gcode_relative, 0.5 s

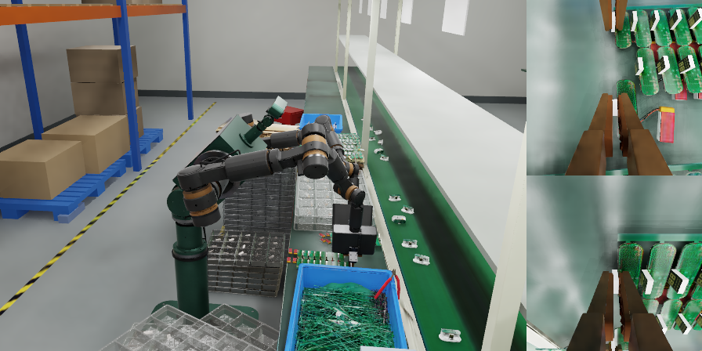R 624 -165 26, 0 22 -98, -100 -1 0, 3. L 624 -78 45, 0 -50 -87, -100 1 0, 3. Base. Camera 511 -1615 865, -12 93 -34, 99 13 0

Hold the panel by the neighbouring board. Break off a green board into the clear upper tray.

T1 G91 G1 X0.0 Y0.0 Z0.0 A0.0 B0.0 C0.0 S0.0
T2 G91 G1 X1.9 Y1.5 Z29.9 A-0.3 B-0.4 C0.0 S0.0
